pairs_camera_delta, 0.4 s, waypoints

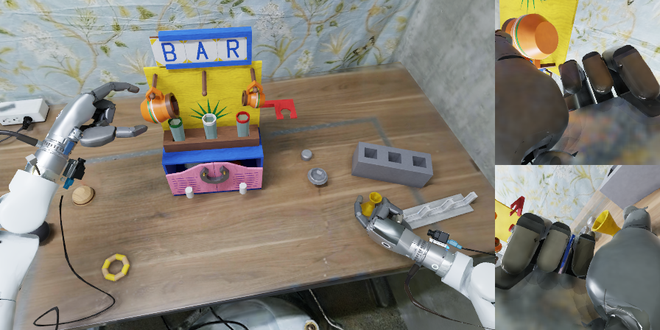R 332 89 834, 3 -82 58, 99 9 8, 52, tips -59 -129 237, -58 -195 238, -22 -139 139, -2 -145 133, 13 -153 127. L -233 -111 674, 80 -8 60, -27 -94 23, 74, tips -62 129 219, -64 219 219, -21 150 135, -3 156 125, 14 163 110. Camera 793, 0 -58 -82

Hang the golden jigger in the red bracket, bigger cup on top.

R: position x=+0 y=+0 z=+0 rotation rx=+0.1 ry=+0.0 rz=+0.0 grip=-52 thumb thumb_x=+8 thumb_y=-14 thumb_z=-2 index index_x=+7 index_y=+16 index_z=-3 | L: position x=+0 y=+0 z=+0 rotation rx=+0.1 ry=+0.1 rz=+0.0 grip=+2 thumb thumb_x=+0 thumb_y=+0 thumb_z=+0 index index_x=+0 index_y=+0 index_z=+0 ring ring_x=+0 ring_y=+0 ring_z=+0
